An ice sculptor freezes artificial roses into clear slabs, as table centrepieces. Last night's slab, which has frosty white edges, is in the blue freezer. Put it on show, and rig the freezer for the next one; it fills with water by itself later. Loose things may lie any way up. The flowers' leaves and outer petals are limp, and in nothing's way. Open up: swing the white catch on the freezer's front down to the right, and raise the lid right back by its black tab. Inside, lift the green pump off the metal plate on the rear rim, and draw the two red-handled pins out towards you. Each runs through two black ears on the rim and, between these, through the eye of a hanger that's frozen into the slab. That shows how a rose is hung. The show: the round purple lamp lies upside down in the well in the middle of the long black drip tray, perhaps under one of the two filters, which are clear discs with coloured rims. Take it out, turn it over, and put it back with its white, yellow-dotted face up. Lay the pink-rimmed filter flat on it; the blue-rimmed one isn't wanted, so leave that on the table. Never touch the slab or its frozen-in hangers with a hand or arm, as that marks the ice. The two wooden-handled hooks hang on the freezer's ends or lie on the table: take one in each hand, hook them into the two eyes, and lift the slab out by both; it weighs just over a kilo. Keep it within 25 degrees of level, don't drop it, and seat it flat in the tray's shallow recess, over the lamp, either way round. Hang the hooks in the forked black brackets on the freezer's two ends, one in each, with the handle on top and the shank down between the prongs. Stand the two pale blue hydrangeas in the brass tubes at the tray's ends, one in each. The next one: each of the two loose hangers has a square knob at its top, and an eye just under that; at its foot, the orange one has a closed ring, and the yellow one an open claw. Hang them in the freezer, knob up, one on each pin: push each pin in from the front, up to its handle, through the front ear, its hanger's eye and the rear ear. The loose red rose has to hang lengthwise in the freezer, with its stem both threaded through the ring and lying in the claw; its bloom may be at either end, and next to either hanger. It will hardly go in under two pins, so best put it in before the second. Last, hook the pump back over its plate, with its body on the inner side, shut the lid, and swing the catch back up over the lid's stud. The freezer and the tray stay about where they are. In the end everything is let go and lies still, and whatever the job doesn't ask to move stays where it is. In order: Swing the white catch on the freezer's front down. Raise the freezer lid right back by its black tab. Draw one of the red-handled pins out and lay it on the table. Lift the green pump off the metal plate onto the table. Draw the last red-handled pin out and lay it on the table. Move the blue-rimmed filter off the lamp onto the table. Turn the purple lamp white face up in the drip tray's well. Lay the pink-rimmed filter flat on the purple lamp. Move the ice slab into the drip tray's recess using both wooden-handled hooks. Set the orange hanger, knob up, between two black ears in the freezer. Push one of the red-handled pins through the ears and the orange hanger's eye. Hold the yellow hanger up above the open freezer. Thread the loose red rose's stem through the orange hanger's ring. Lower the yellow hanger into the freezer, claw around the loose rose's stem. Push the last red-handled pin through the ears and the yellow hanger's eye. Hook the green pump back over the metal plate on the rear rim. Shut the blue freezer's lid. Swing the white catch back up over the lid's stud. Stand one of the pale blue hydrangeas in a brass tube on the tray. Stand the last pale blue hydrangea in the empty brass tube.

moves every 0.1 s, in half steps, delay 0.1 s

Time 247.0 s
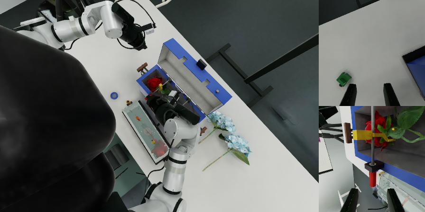C577 R491667294449565557542576451043e507637198 L480677380542587524537508407040e394621342

L462568595502426484500e528546461
L451578576501432488500e528542461
L446580555500438490500e529536462
L449576535499448492500e527532465
